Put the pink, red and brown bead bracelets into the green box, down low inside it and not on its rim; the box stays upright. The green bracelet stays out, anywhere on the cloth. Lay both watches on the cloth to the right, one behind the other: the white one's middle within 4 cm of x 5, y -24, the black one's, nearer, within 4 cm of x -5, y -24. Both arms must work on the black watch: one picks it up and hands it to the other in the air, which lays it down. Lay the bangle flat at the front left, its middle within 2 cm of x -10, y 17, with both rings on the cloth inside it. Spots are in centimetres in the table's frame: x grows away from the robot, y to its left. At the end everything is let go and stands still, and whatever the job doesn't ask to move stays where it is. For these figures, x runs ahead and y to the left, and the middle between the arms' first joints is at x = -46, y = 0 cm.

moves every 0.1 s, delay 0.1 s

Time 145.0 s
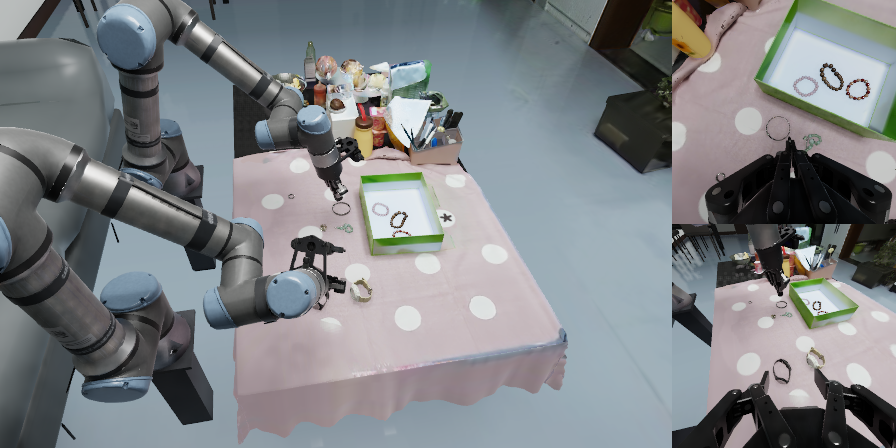C546 R492708408511574566599500483071 L503727498519597512551500414004

L491491504497499504497
L496495502
L498497501
L500498501
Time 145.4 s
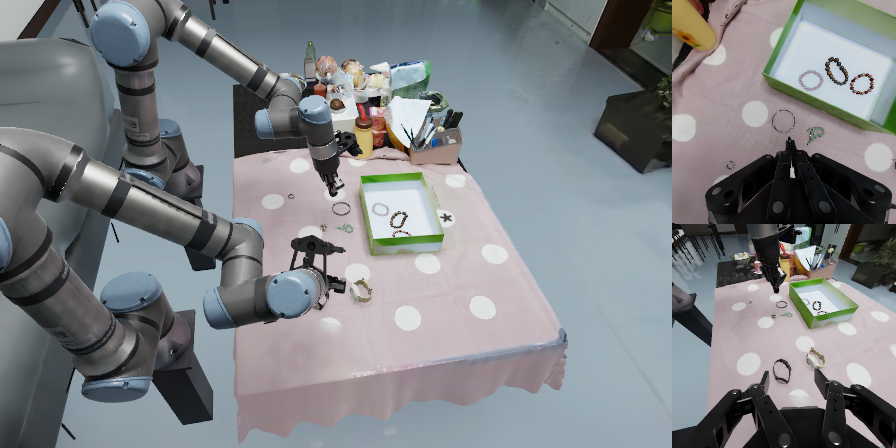C546 R492708408511574566599500483071 L500724499514599509552500415004

L500498501
hold
hold
hold
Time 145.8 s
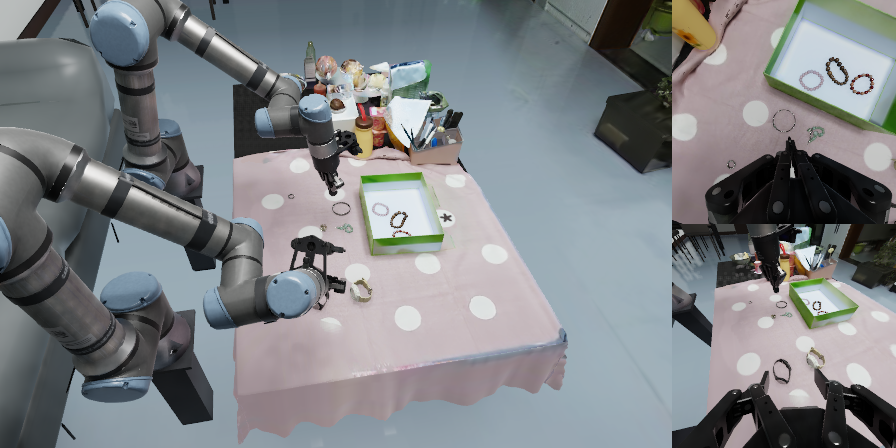C546 R492708408511574566599500483071 L500724499514599508552500415004

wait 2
L492504506
L470514520499500503497
L439527537497500507497
L407540549495500510497
L385549551493499512497
